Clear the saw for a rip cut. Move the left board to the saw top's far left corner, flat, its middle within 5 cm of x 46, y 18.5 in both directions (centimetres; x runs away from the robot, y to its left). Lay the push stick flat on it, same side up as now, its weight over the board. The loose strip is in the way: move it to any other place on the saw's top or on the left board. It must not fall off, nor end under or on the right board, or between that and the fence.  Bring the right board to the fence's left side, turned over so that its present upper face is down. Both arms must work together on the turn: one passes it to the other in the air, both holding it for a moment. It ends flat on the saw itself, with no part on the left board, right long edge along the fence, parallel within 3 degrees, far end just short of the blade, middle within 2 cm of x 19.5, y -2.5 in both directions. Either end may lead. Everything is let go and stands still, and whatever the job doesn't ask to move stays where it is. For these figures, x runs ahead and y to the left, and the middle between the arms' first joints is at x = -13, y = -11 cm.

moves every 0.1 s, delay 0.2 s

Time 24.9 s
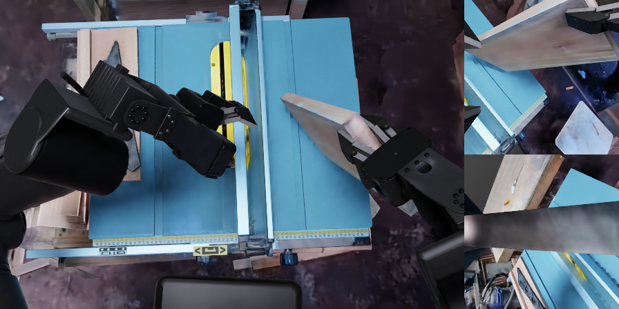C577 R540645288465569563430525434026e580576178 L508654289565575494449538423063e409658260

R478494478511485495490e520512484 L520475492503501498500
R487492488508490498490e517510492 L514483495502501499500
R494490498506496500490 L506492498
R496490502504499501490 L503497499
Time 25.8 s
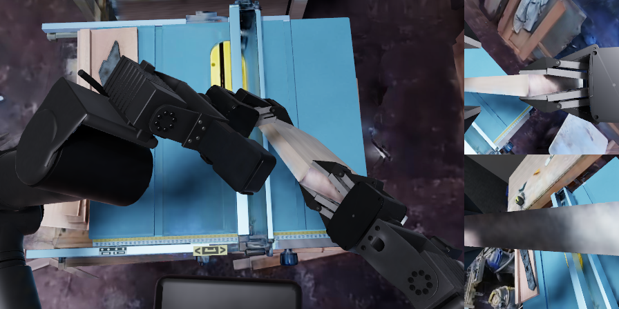C577 R530647277456565562451540423026e586580169 L517643286567574496449543425062e417652264

R499495503
R500497501
hold
hold
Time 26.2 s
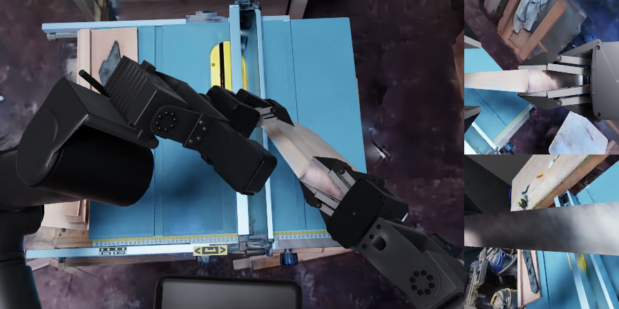C577 R529645278456563563450541424026e586580168 L517643286567574496449543425062e417652264

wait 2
L501504500
L503508500
L508517501
L512524501499499500500
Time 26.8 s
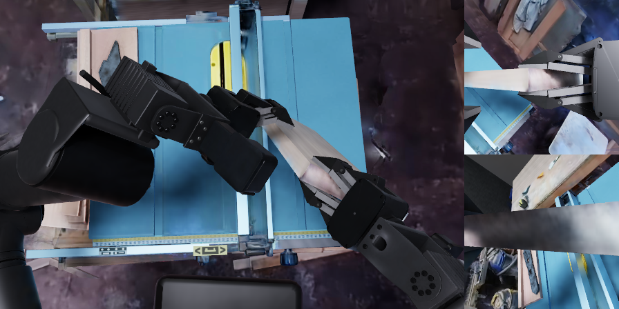C577 R529644278456563564450542424026e586580168 L517644286567574496449542425062e418653264

L514526500
L515523499
L515520498
L514518498
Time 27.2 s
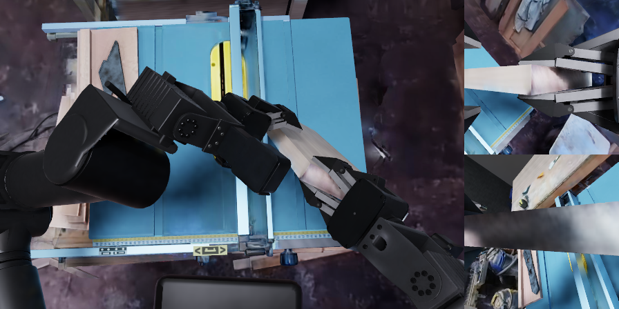C577 R529644278456563564450542424026e586580168 L523653287567574497450542424062e420656264

L510513498
L507508499
L503504500
L501502500
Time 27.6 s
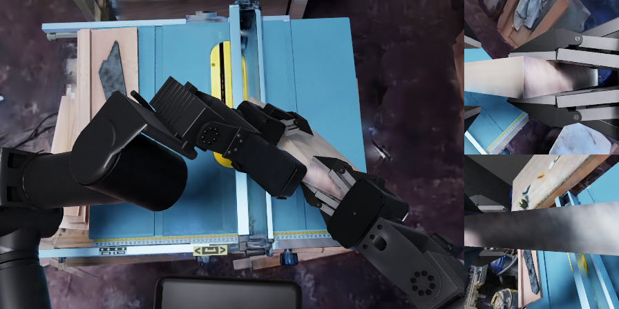C577 R529644278456563564450542424026e586580168 L527658286567574496450542424062e422659264

hold
hold
L500501500500499499460
L500501500500499500460
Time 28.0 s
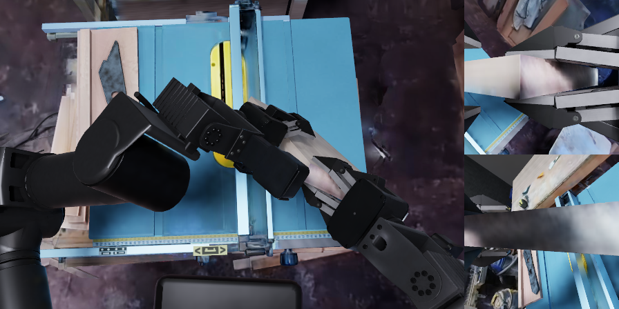C577 R529644278456563564450542424026e586580168 L527658286567574496450542424062e422659264

L500500499500500500460
L500500500500500500468
L500500500500500500475
L500500499500500500475
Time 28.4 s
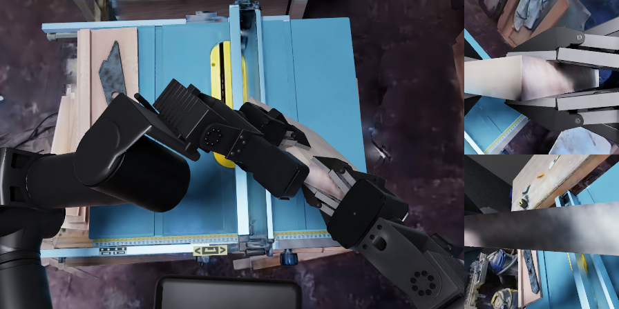C577 R529644278455563563450542424026e586580168 L527659286567574497451542424025e422660264

L500500500500500500475
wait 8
R500500500500500500536
R500500500500500500536
R500502499499500500529
R500507497498500499510 L500497501
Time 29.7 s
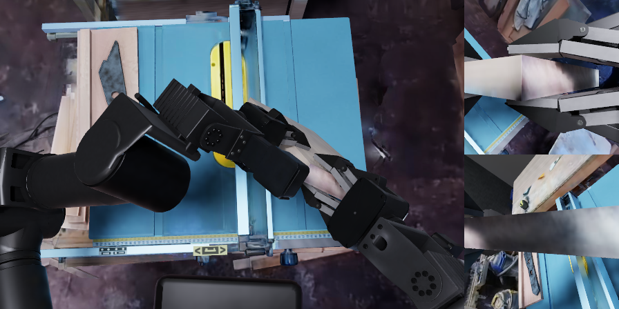C577 R529642279455561565450543425050e586580168 L527660286567574495450540424025e422660264

R500506497 L500496501
R500505498 L500497501
R500504499 L500498501
R500502499
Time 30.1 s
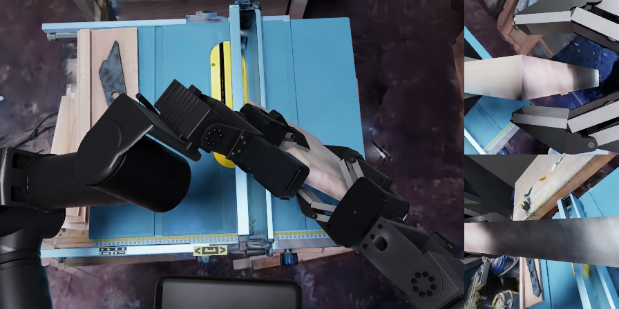C577 R529643278456562564450543424060e586580168 L527660286567574496450541424025e422660264

R503498496
R505494494
R511486488
R516480483
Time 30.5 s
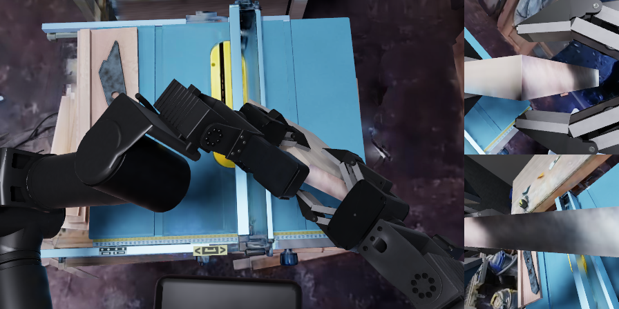C577 R530643277456563564451542424060e587582165 L527659286567574496450541424025e422660264

R526480490 L498500501503500498490
R535484498 L496501502506500497490
R546491508 L490508502513498494490
R552495515 L485514501518497492490
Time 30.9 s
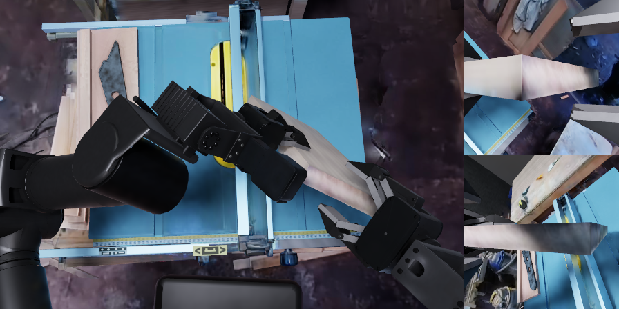C577 R540637271456564563451542423060e591588158 L527659287569572500451546426025e418663262

R553498517 L477525497521497490490
R551498516e528522506 L473534495523497489490
R537498512e521517505 L470543492521497490490
R523498508 L469549490519497491490
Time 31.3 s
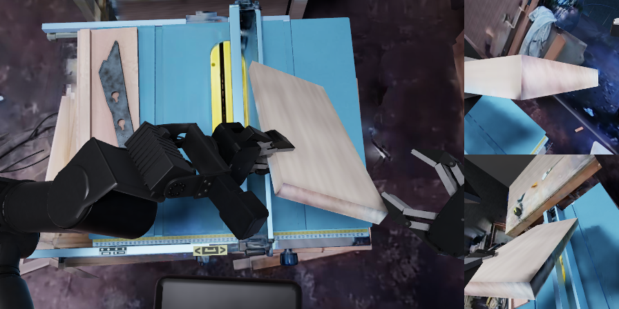C577 R562637277457564564452543424060e600594157 L519665288580554525465576446025e403672251

R511498504 L468553488516497492490
R503499502 L468557487513497493490e461509435
L463558483511497494490e465495437
L459556480509497495490
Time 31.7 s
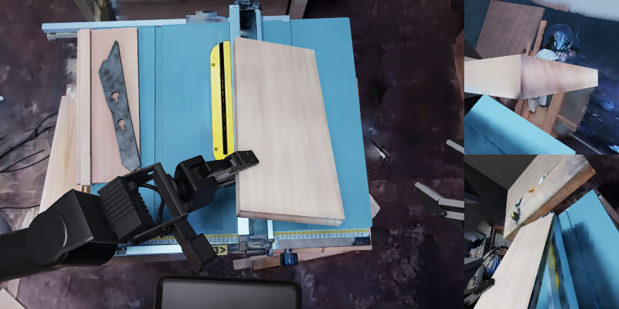C577 R568636278456563564450542424060e605598158 L507681285585531542481594471026e383678227

L447555469508497496490
L438554458508497496490
L435554450506497497490
L436551446504497498490
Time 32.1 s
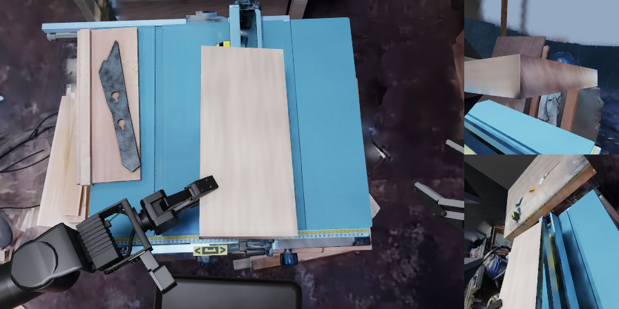C577 R567636278456563564450542424060e605598158 L486698275586512550493599489026e370666208

L449544449503498498490
L462539455502498498490
L479536463502499498490
L491536469501499498490
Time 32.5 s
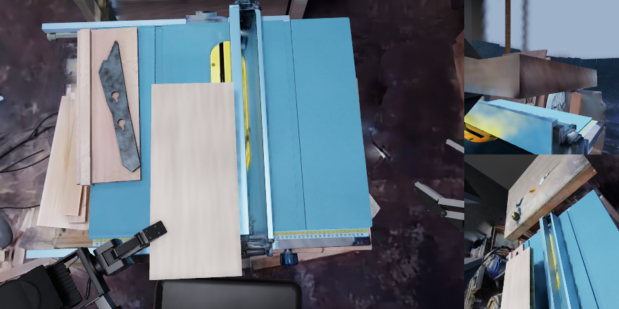C577 R567636278456563564450542424060e605598158 L465714257585502552498600499026e365652199

L497534473501499497490
L499534474501499497490
L499534479501499498490
L500533482
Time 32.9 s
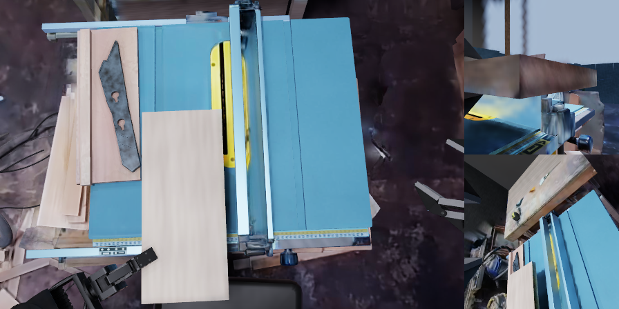C577 R567636278456563564450542424060e605598158 L461728246585498552500600503026e366659197

L500523488
L501515492
L502506495
L502502496
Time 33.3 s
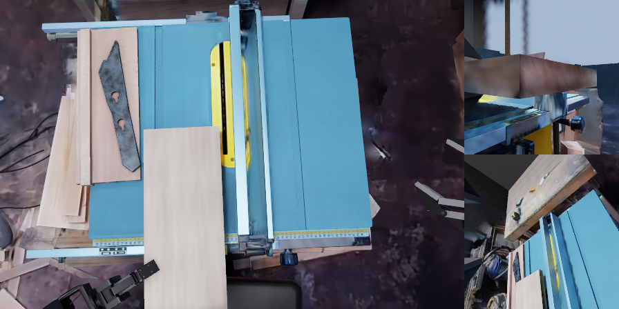C577 R567636278456563564450542424060e605598158 L461738242585498553500600503026e368667195

L501499497
L501499497
L501499497
L501499498
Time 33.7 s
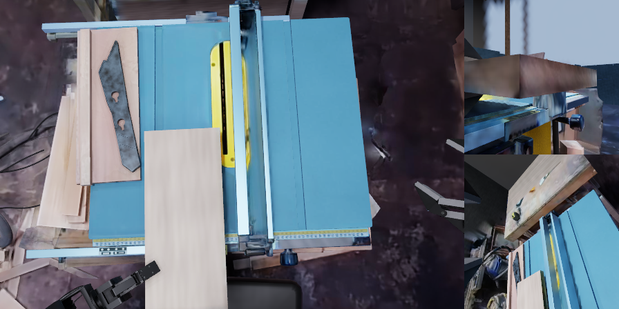C577 R567636278456563564450542424060e605598158 L461738241585498553501600503026e368669195

hold
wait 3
L502503501
L505506502
L509514505500501501490
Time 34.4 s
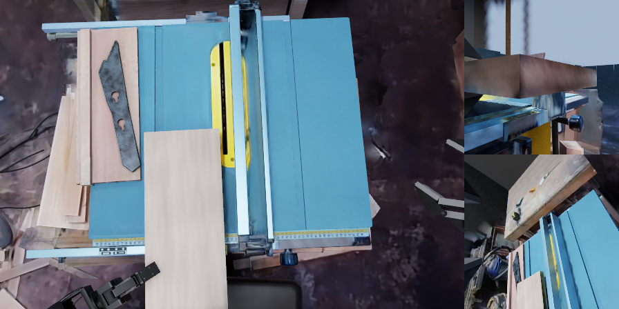C577 R567636278456563564450542424060e605598158 L462738241585497553502600503026e369670195

L512519508499502501490
L511519509
L508518509
L505516506
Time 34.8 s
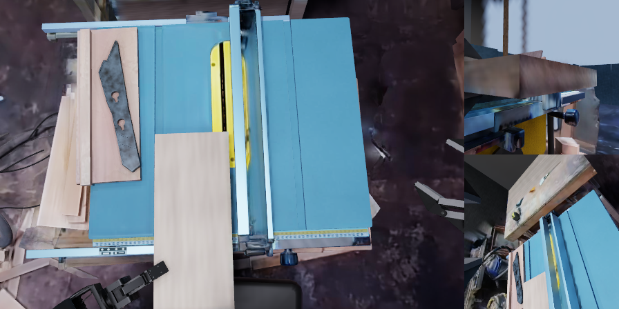C577 R567636278456563564450542424060e605598158 L466745242586498551502600501026e371676195

L502514505
L500509503
L500505502
L500502502
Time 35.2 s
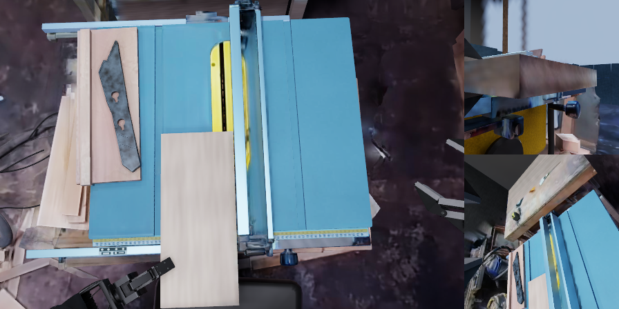C577 R567636278456563564450542424060e605598158 L467750243586498551501600502026e373681195

L499501502
L499501502
L499501502
L499501502
hold
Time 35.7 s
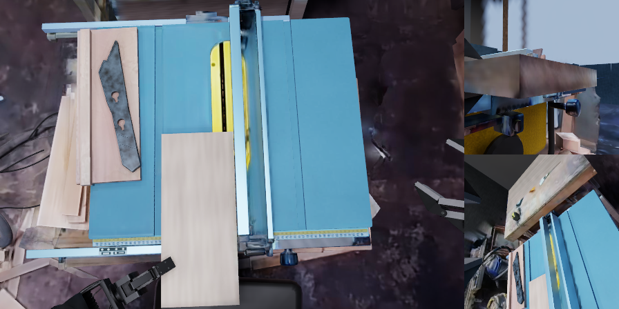C577 R567636278456563564450542424060e605598158 L468750243586498551501600502026e373682195

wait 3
L500500500500500501527
L500500500500500501527
L499501500499500501522
L498504499499500501506
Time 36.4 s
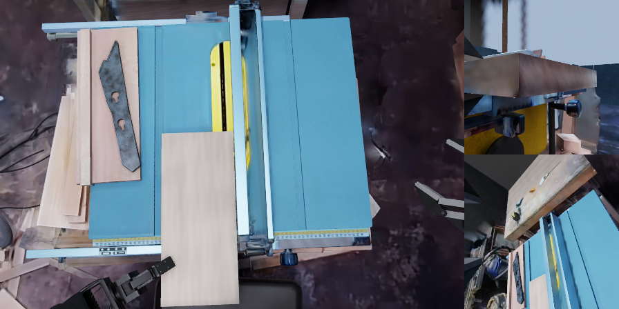C577 R567636278456563564450542424060e605598158 L468749244586497551502600503045e373682195

L498504499
L499503499
L500502499
hold
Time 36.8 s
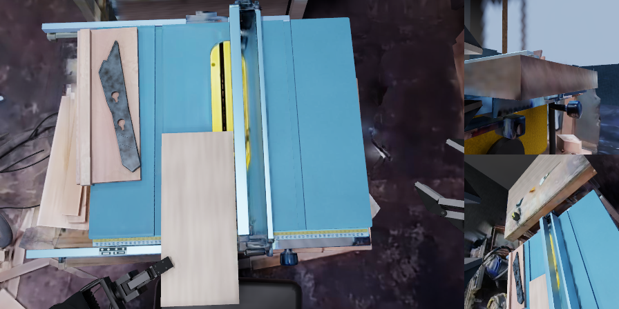C577 R567636278456563564450542424060e605598158 L468750244586497551501600503051e373682195

hold
L496501497
L493501495
L484501489
L477501484
L472498483
